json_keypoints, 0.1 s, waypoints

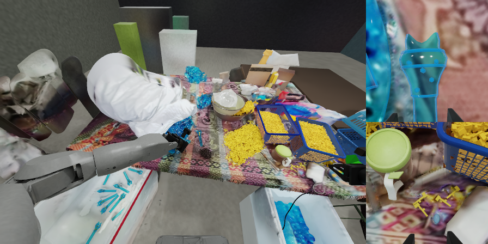R 391 -597 194, 71 0 -71, 0 -100 0, 22. L 618 60 20, 44 -31 -84, -66 -75 -6, 34. Base. Camera 161 59 715, 69 0 -72, 0 -100 0
{"right": {"points": [305.6, -597.4, 278.6, 390.4, -576.0, 193.8, 390.6, -618.1, 193.8]}, "left": {"points": [565.4, 97.1, 121.2, 600.3, 39.2, 18.4, 635.8, 79.9, 21.8]}, "base": [0.0, 0.0, 0.000]}

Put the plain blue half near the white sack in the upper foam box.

{"right": {"points": [305.7, -597.2, 278.5, 390.7, -576.0, 193.9, 390.9, -617.7, 194.0]}, "left": {"points": [565.8, 97.3, 119.6, 600.6, 39.3, 16.8, 636.4, 80.5, 20.3]}, "base": [-0.1, 0.2, 0.000]}
